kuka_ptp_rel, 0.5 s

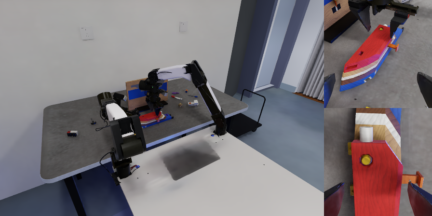R joints 44 120 105 -73 1 132, 304 -18 76, 0 -1 -100, -100 -2 0, 66. L joints -3 42 33 -34 47 37, 208 164 172, 44 -76 -48, -86 -50 0, 88. Camera -577 430 666, 75 -43 -49, -50 -87 0

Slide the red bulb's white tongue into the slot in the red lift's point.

R: PTP_REL {A1 -9.28, A2 -0.42, A3 2.30, A4 -0.45, A5 -2.89, A6 0.21}
R: GRIP(40.8)
